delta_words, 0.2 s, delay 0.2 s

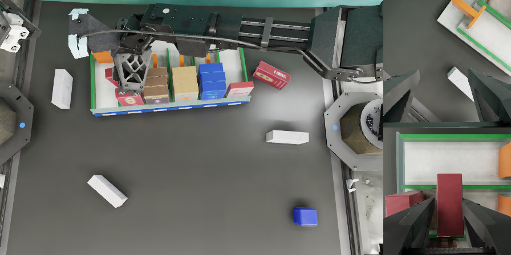R -147 563 246, -49 87 -5, -10 0 99, 19. L -298 461 302, 32 90 31, 68 1 -73, 42. Camera 677, 4 98 21, 100 -4 0

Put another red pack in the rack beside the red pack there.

R right 15 down 8 away 2 tipnear 1 tipleft 9 close 12 L right 0 tipaway 0 open 1
